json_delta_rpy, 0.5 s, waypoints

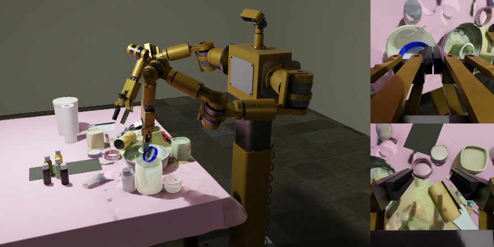R 605 -254 171, 46 19 -87, 35 -94 -2, 68. L 564 161 184, -1 -35 -94, -5 -93 35, 2. Camera 927 1681 861, -32 -88 -34, -94 34 0

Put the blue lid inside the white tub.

{"right": {"position": {"x": -0.1, "y": -0.1, "z": -0.3}, "rotation": {"roll": 0.7, "pitch": -0.4, "yaw": 0.0}, "grip": 0.77}, "left": {"position": {"x": -1.3, "y": 0.1, "z": -79.3}, "rotation": {"roll": 0.0, "pitch": 0.3, "yaw": 0.7}, "grip": 0.00}}
